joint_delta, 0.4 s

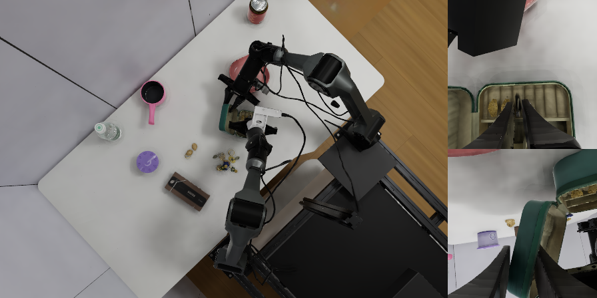R joints 12 132 -85 63 69 62, 366 -43 75, -20 82 -53, -98 -13 17, 23. L joints -57 120 -69 35 19 -35, 284 -70 38, 39 -30 -87, -76 -63 -12, 9. Camera 216 134 1436, 4 -5 -100, -69 -72 0

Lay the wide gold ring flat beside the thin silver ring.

R499499502497496501498 L520417516366586653509
